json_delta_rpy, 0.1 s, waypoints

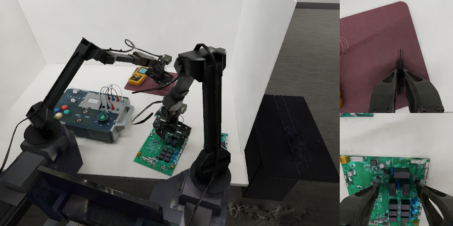R 210 -114 26, 8 0 -100, -11 -99 -1, 67. L 557 38 17, 38 -10 -92, -26 -97 0, 7. Camera -368 -282 819, 66 20 -72, 29 -96 0

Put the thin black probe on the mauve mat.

{"right": {"position": {"x": -3.5, "y": -3.1, "z": -4.3}, "rotation": {"roll": -0.4, "pitch": 0.4, "yaw": -0.1}, "grip": 1.00}, "left": {"position": {"x": 8.4, "y": 0.6, "z": 7.4}, "rotation": {"roll": -0.4, "pitch": -1.5, "yaw": 0.3}, "grip": 0.00}}
